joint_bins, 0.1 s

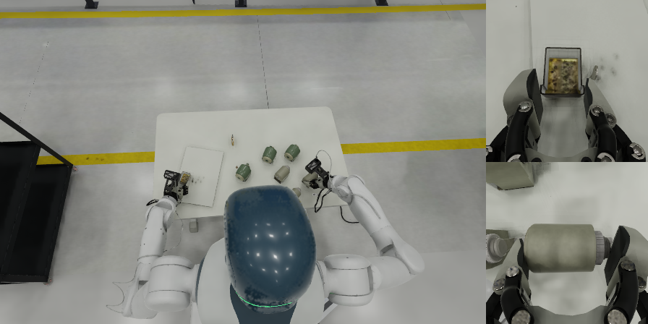R joints -76 -29 61 -95 -35 -20 39, 454 -303 74, 49 40 -77, 63 -77 0, 86. L joints 102 -60 -89 -97 62 -12 -20, 455 318 51, 82 -24 -51, -28 -96 0, 48. Camera -5 60 1298, 41 -3 -91, -3 -100 2

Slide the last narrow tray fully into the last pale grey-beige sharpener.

130 135 133 118 139 131 137 90 131 130 126 116 124 129 119 58
